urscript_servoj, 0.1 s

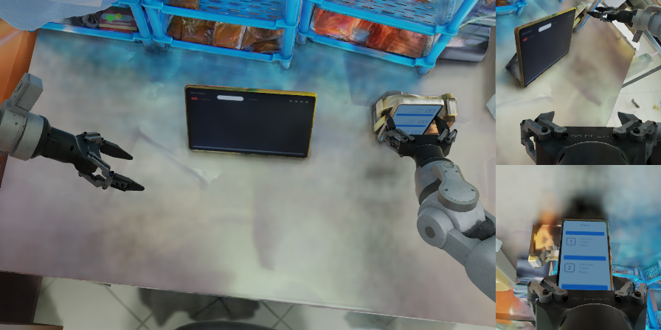R joints 18 22 -85 110 -83 2 -35, 588 -304 110, 81 7 -58, -9 100 0, 88. L joints -62 -24 126 -96 -92 30 56, 397 191 189, -6 -79 -61, -67 -43 61, 101. Camera 153 -28 1119, 29 3 -96, 11 -99 0
servoj([0.3192, 0.3872, -1.4779, 1.9228, -1.4474, 0.0427, -0.6050]) # right
rq_move(35) # right
servoj([-1.0875, -0.4223, 2.2039, -1.6744, -1.6090, 0.5292, 0.9831]) # left
rq_move(1) # left

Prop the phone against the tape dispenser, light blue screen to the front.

servoj([0.3133, 0.3920, -1.4807, 1.9190, -1.4512, 0.0386, -0.6040]) # right
rq_move(105) # right
rq_move(0) # left
